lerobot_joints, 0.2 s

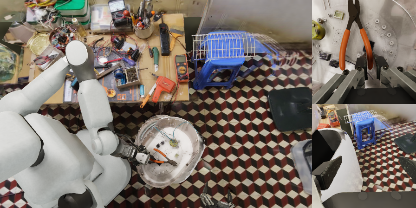R joints -110 25 93 83 43 -26 -68, 416 -568 280, 71 41 -56, 48 -88 -4, 100. L joints -35 -92 68 -116 -130 18 -56, 277 -292 242, 29 -59 -76, -89 -45 0, 11. Camera 305 -283 1290, 16 17 -97, 73 -68 0
{"right_j1.pos": -109.8, "right_j2.pos": 24.7, "right_j3.pos": 92.9, "right_j4.pos": 82.8, "right_j5.pos": 43.0, "right_j6.pos": -26.1, "right_j7.pos": -68.2, "right_grip.pos": 100, "left_j1.pos": -35.0, "left_j2.pos": -91.5, "left_j3.pos": 68.1, "left_j4.pos": -116.4, "left_j5.pos": -130.0, "left_j6.pos": 18.4, "left_j7.pos": -55.5, "left_grip.pos": 11}

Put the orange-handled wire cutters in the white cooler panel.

{"right_j1.pos": -109.8, "right_j2.pos": 24.7, "right_j3.pos": 92.9, "right_j4.pos": 82.8, "right_j5.pos": 43.0, "right_j6.pos": -26.1, "right_j7.pos": -68.2, "right_grip.pos": 100, "left_j1.pos": -30.7, "left_j2.pos": -91.6, "left_j3.pos": 66.9, "left_j4.pos": -115.7, "left_j5.pos": -127.7, "left_j6.pos": 21.0, "left_j7.pos": -57.3, "left_grip.pos": 0}
